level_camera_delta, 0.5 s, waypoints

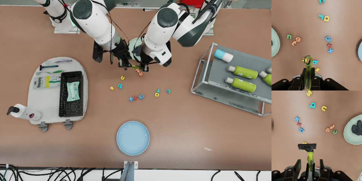R -27 713 397, 37 93 0, 1 0 100, 42. L 36 755 393, -18 98 1, -1 0 -100, 14. Camera 1035, 1 95 33, 100 -1 0

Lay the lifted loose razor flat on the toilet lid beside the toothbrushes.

R520541497501499500499 L500500500500500500487
